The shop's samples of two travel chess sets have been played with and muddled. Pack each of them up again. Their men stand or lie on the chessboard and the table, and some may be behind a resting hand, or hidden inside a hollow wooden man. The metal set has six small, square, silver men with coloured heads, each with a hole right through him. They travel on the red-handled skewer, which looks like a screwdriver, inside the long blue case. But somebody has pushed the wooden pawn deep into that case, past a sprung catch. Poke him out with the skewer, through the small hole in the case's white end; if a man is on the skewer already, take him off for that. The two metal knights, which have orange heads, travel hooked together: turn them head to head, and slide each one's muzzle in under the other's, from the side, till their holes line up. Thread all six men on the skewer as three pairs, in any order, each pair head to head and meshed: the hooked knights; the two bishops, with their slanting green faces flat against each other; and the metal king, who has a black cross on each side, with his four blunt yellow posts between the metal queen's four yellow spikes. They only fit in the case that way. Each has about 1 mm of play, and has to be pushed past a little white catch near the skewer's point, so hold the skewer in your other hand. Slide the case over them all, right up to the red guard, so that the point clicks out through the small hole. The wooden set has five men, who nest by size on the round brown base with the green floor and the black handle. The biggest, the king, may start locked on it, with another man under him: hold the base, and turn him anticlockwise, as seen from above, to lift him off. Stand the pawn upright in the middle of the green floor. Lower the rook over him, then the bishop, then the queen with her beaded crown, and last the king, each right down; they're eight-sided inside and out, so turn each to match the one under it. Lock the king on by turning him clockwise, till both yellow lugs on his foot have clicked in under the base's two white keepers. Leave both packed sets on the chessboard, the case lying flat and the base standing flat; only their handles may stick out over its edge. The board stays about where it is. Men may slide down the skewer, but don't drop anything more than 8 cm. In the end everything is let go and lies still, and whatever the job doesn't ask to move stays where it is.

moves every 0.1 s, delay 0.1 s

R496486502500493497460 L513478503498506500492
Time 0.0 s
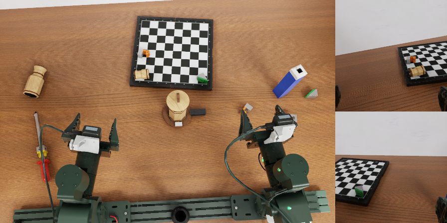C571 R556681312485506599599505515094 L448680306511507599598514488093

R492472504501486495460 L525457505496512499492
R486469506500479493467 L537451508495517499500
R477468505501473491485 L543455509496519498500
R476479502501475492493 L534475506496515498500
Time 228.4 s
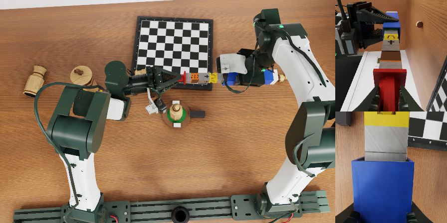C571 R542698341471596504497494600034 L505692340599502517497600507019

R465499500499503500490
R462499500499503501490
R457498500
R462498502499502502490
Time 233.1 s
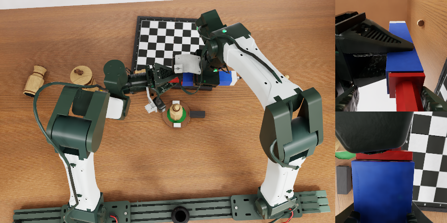C571 R514700341470595503498497600034 L503691341599501516498600508059

R500493500 L453503490
R513496506503502495490 L447502489
R522500511504504492490 L446501488
R519502526504511494490 L461499488494498502512
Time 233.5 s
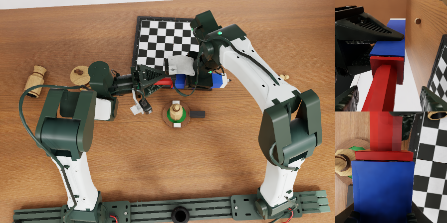C571 R508697338461592500494498600034 L490691340598501518498600506059

R514504539503517497490 L476498490488496503512
R508505537502517499490 L486493493495496503506
R502515538499519501490 L490490501497494504500
R499523537495521502490 L492493508493492505500
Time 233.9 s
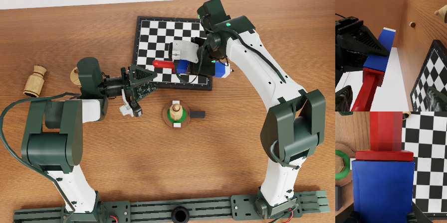C571 R509692349458590512508491599034 L487691337598507518495599488071

R499523533495519501490 L492492511497492505500
R499521535495520503490 L494491515497491506500
R497518539496522504490 L497497513492491507500
R498518535496519503490 L497499511493493507500
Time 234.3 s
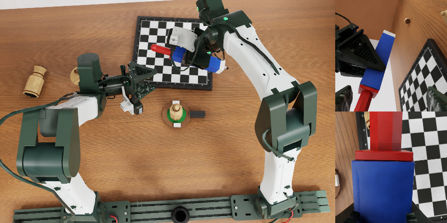C571 R505692360453586519525492597034 L487691338596516522490596473071

R499520535495520504490 L498499512494493508500
R497521540495522505490 L499499512492492509500
R499520536496519504490 L499498511494493507500
R497524536495519503490 L499498510494493508500
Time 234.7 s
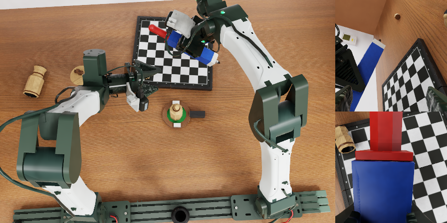C571 R502692371449582527541496591034 L489692340593527524484590460071

R495526538495518503490 L499501509490493509500
R495526536496516502490 L498500507491494508500
R494534534496512499490 L499499507491494510500
R493538534496508497490 L499500505488494512500
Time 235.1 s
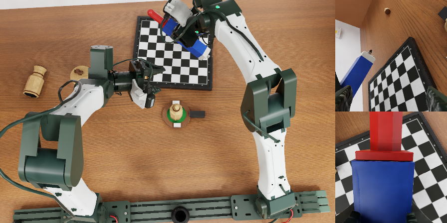C571 R499694381447579531552501585034 L491695340589540522477581446071

R496542527497506496490 L501500503487494514500
R501546516497505495490 L500500503488494515500
R505545509498505495490 L499501500488494516500
R505542508499504495490 L498501499487495517500
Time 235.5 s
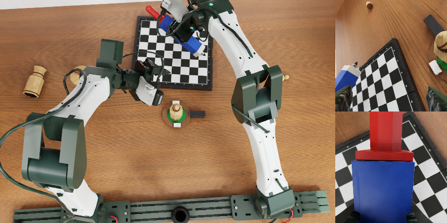C571 R496699388447578533554501584034 L494695337581558514466564432071

R507549503496504494490 L496503495486496518500
R508552501494504493490 L495506493486496519500
R507555502495504494490 L493511491485497519500
R507559501494504493490 L493514490484497520500
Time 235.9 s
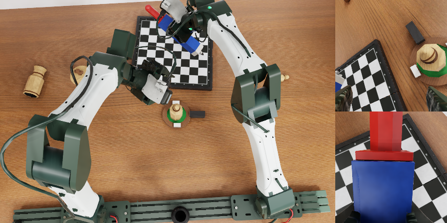C571 R495703389446577535554499584034 L495694331567574503455544422071

R508561499494504493490 L493512493485498520500
R508561499494504493490 L494510494485499521500
R508560499494504493490 L495508498486500521500
R508559499494504493490 L496508501487501520500
